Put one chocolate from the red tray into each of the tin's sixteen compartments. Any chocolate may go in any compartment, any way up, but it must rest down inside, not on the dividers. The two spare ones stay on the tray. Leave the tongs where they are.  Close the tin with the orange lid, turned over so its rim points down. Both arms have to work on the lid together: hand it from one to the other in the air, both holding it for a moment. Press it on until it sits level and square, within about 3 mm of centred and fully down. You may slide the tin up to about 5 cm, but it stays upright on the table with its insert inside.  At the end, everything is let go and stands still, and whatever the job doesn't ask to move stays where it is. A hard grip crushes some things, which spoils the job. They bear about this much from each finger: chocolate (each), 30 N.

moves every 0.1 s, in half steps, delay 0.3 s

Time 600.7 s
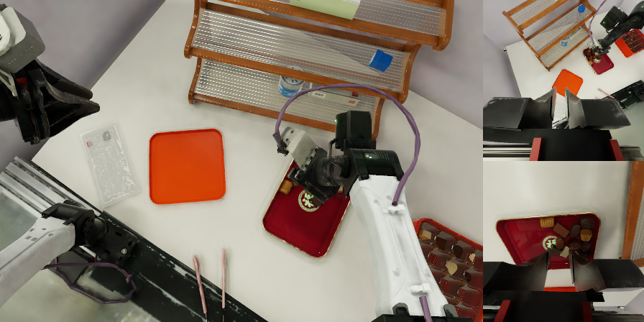C574 R542679289469593518556502583037 L447603299575545549555499416020

hold
hold
hold
hold
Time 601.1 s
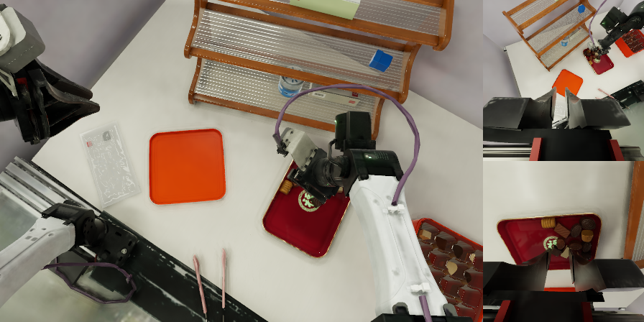C574 R542679289468593518556503583037 L447603299575545549555499416020

hold
hold
hold
R502506512504504500494
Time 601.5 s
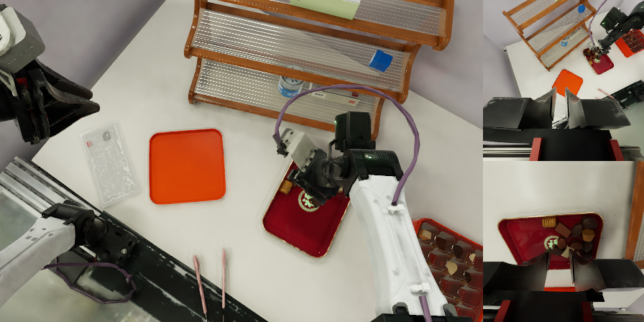C574 R542679288468593517556504583037 L447603299575545549555499416020

R503514520508508499494
R505524518506510500495
R504532511504510500500
R504534505500510500500
R504532505500510500500
R504528505502508499500
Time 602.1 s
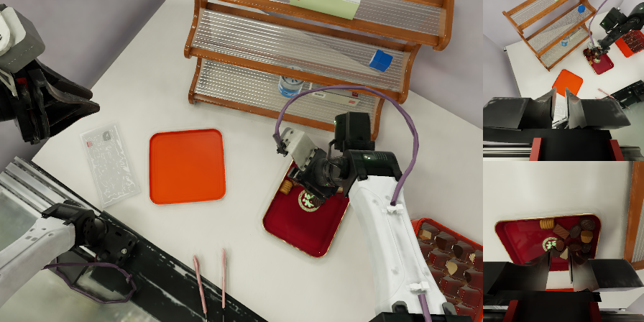C574 R542681289468593519556502583032 L447603299575545549555499416020

R506524504502508499500
R505522502502506499500
R506518504502506499500
R505518502
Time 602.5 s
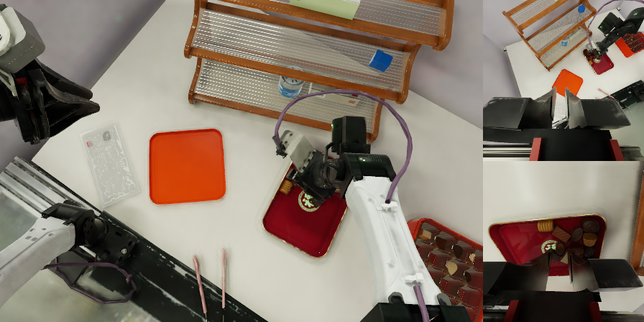C574 R542685289468593518558504582031 L447603299575545549555499416020

R504516500499506498500
R504514500499506498500
R505510502
R505508502
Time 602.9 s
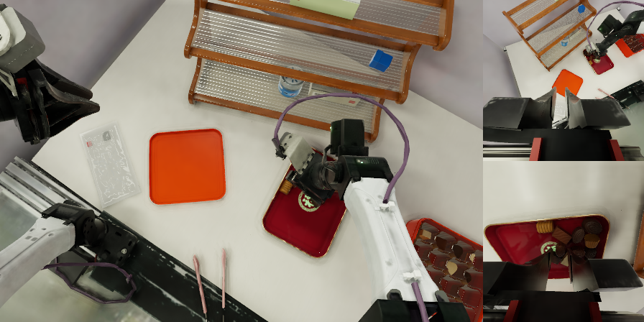C574 R542687289468593519558503582031 L447603299575545549555499416020

R505506502
R505506502
R505504502
R505504502
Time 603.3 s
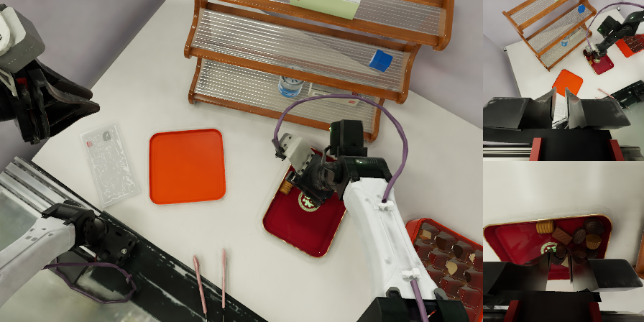C574 R542688288468593518558504581031 L447603299575545549555499416020

R504502500
R504502500
hold
hold
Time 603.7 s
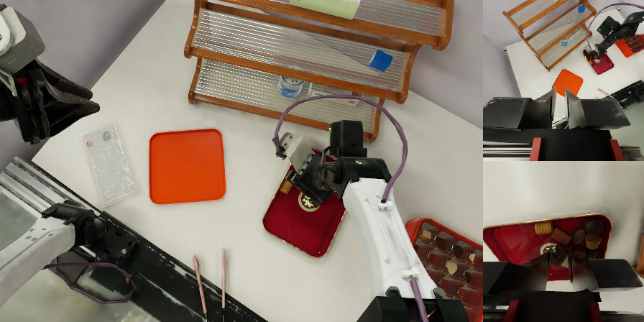C574 R542688289469593519560503580031 L447603299575545549555499416020

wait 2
R500498500500500500494
R500498500500500500494
R500500500498500501488
R500498500500500500488
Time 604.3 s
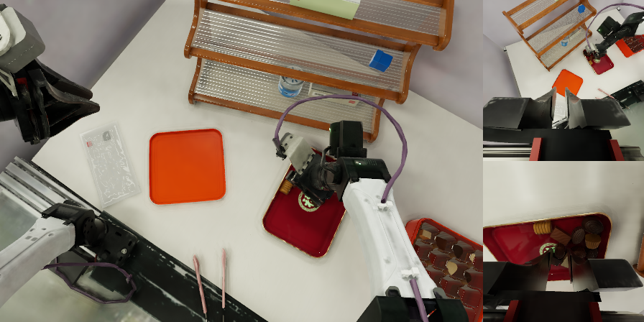C574 R543688289470593519560503580031 L447603299575545549555499416020

R500498500500500500488
R500498500500500500492
R500498500500500500494
R500498500500500500494
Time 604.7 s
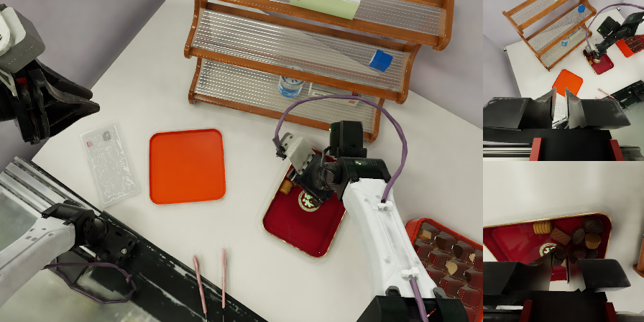C574 R543689289470593519560503580021 L447603299575545549555499416020

R500476500500500500504
R500454500
R511418496500514500500
R522384496503530501500
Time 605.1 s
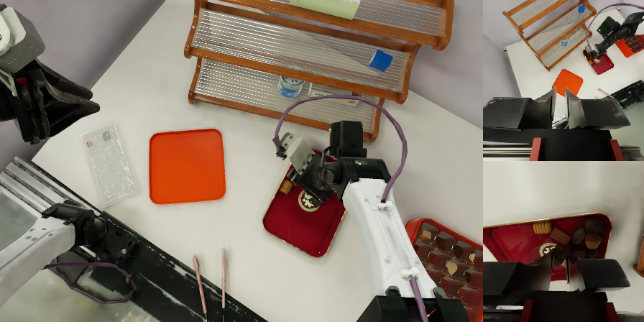C574 R543689289470593519560503580021 L447603299575545549555499416020

R554382479504548500500
R580382463506562500500
R602400448508570499500
R610428434504572499500
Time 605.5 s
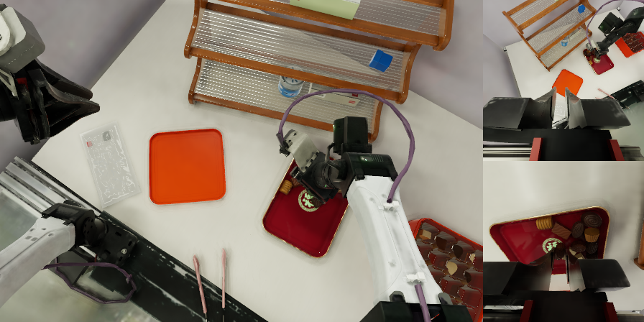C574 R544683287471594518565506576021 L447603299575545549555499416020

R609452426500572500500
R606462431499570498500
R605464434502570499500
R608460435503570497500
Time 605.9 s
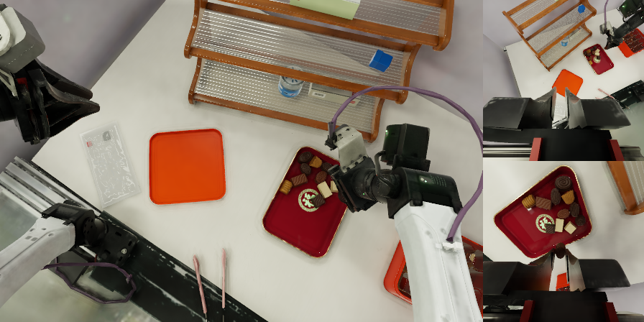C574 R561670280479593529587504550021 L447603299575545549555499416020

R608462437505570496500
R610464436507570495500
R610472434505570496500
R610476436505570496500
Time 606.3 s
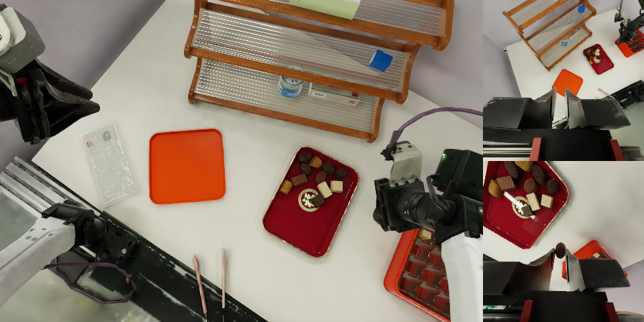C574 R578667269490594532599505516021 L447603299575545549555499416020

R611478438506570493500
R612482440506570493500
R598498449506556493500
R587514460505542492500
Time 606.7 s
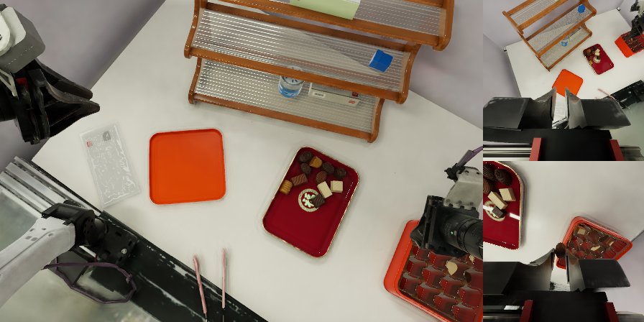C574 R596665258502595532598505480021 L447603299575545549555499416020

R555528481505524492500
R531542497504512494500
R513536506503504497500
R511520511504500494500
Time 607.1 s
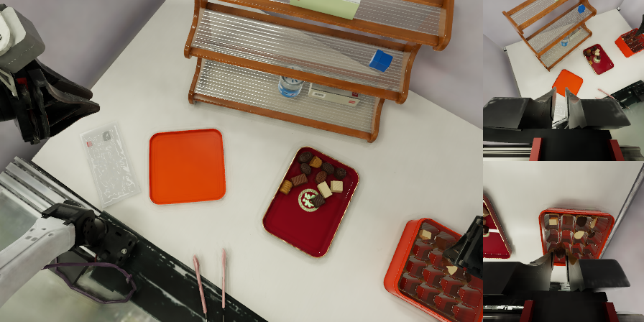C574 R611666248513594531588503453021 L447603299575545549555499416020

R509504513506500493500
R508498510506500493500
R505496509504500494500
R505496507504500494500
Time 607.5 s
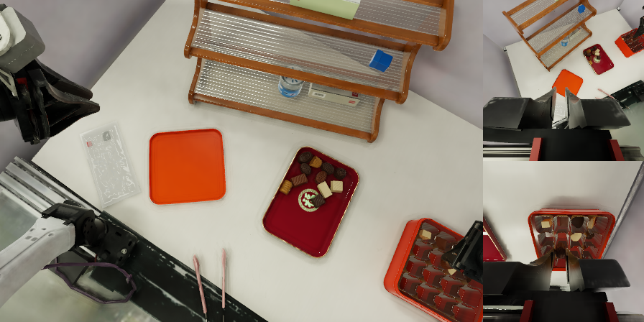C574 R613671247514594530586503450021 L447603299575545549555499416020

R503496507
R502494506
R501492504
R501490502
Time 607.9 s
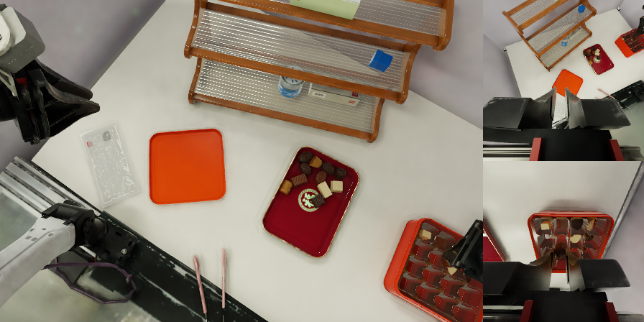C574 R613671247515594531586503450021 L447603299575545549555499416020

R500492500
R500492500
R500494500
R500496500
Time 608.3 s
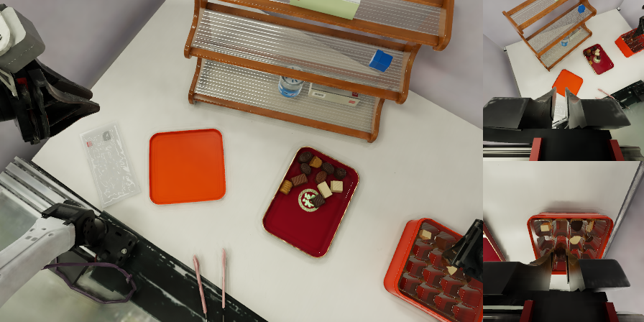C574 R614672248516594532586503450021 L447603299575545549555499416020

hold
hold
hold
R506508504502500499500
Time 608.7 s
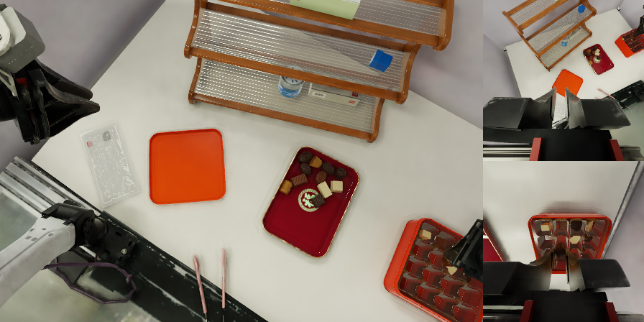C574 R614671248516593532586502450021 L447603299575545549555499416020

R513516510505500496500
R510526509
R507536506502500499500
R503536501
R503536501498500501500
R500536500
R497536499495500504500
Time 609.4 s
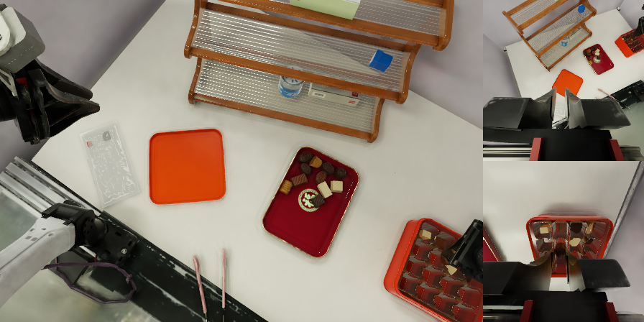C574 R614673248518593534586502450021 L447603299575545549555499416020

R497534499495500504500
R497534497496500506500
R497532497496500506500
R497532497496500506500
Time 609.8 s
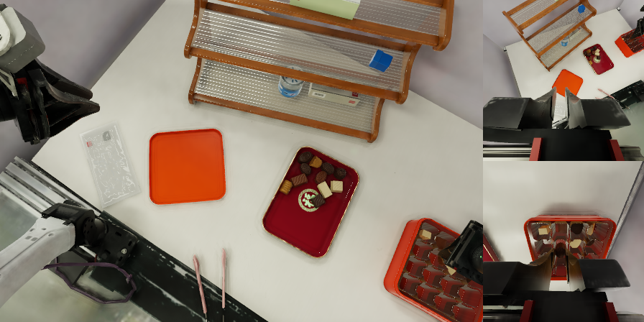C574 R614675248518592534586502450021 L447603299575545549555499416020

R497528499496500506500
R497528499495500504500
R497528497495500504500
R497528497494500507500
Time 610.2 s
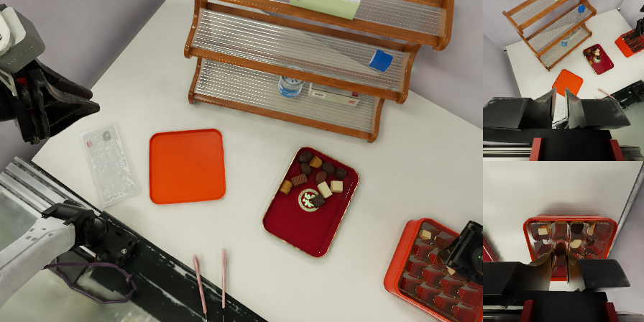C574 R614676248518592534586502450021 L447603299575545549555499416020

R499526496496500506500
R499516498
hold
R501494502
R501494502
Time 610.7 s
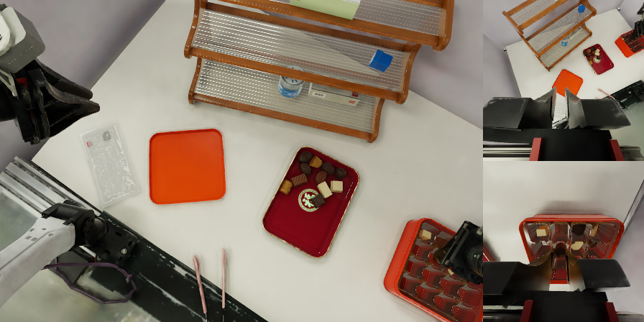C574 R613680248516593532586503449021 L447603299575545549555499416020

R501494502
R501494502
R501494502
R501496502
R501496502
R501496502
R501496502
R502494499499500498514
R503494501499500498506
R503482501
R502472499500500500495
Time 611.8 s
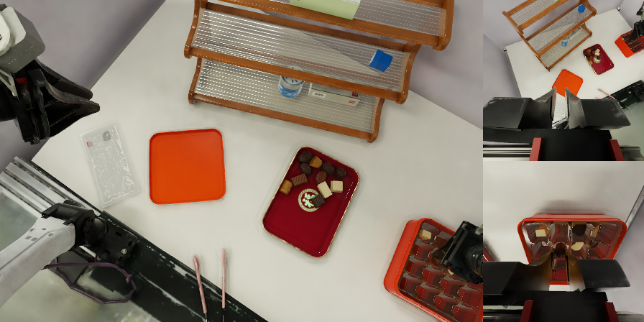C574 R613680248515594531586503449021 L447603299575545549555499416020

R501448502
R500424504
R464410523501508497500
R428408536501518497500
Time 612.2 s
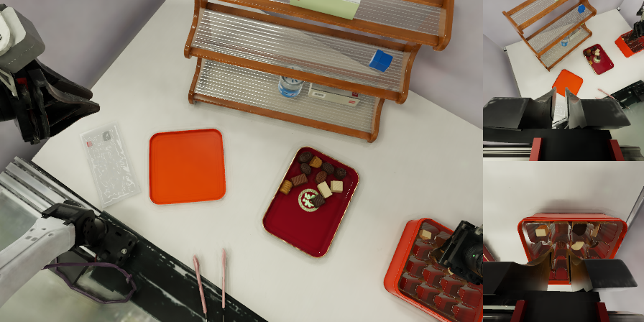C574 R613680247515594531586503449027 L447603299575545549555499416020

R377436554498526501500
R351462568499532503500
R346486572497538503500
R350502566497546503500
